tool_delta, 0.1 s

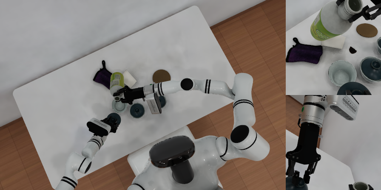R -120 1154 155, -94 33 -13, -32 -64 70, 26. L -153 1260 54, 26 80 54, 90 0 -44, 26. Camera 1402, 0 99 14, 100 0 0

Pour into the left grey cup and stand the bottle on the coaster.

R495489514502500481489 L500500500500500500489
